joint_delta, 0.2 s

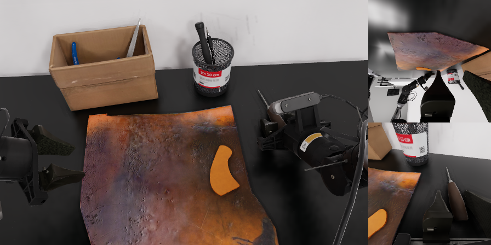R joints 18 124 -49 0 -42 3, 469 -169 11, 83 22 -51, 26 -97 1, 48. L joints 9 96 -48 -60 50 -58, 332 213 102, 32 -62 -72, 91 40 5, 49. Camera 40 30 575, 61 -1 -79, -4 -100 -2

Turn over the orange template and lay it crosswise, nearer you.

R498453503497538501507 L500500500500501500501
